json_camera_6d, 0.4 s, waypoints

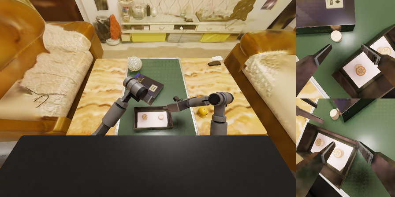R 135 55 679, -45 17 88, 85 -22 48, 51. L -17 11 717, 21 26 94, 81 49 -32, 70. Base. Camera 696, 1 -53 -85
{"right": {"position": [0.135, 0.055, 0.679], "rotation": [-0.275, -0.960, 0.044, 0.850, -0.222, 0.478], "gripper": 0.051}, "left": {"position": [-0.017, 0.011, 0.717], "rotation": [0.544, -0.832, 0.106, 0.812, 0.490, -0.318], "gripper": 0.070}, "base": [0.000, 0.000, 0.000]}

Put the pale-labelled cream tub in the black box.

{"right": {"position": [0.167, 0.023, 0.691], "rotation": [-0.002, -0.989, 0.145, 0.899, 0.062, 0.434], "gripper": 0.050}, "left": {"position": [-0.022, -0.038, 0.748], "rotation": [0.519, -0.839, 0.166, 0.840, 0.464, -0.280], "gripper": 0.070}, "base": [0.000, 0.000, 0.000]}
